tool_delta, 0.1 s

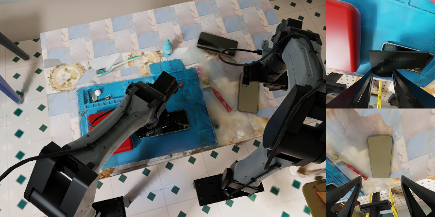R 309 714 309, -1 100 -1, 99 0 -17, 86. L -42 733 173, -3 100 -3, 89 3 45, 44. Camera 798, 0 95 31, 100 0 0

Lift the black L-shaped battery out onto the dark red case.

R500500500500500500501 L506461490497500474489
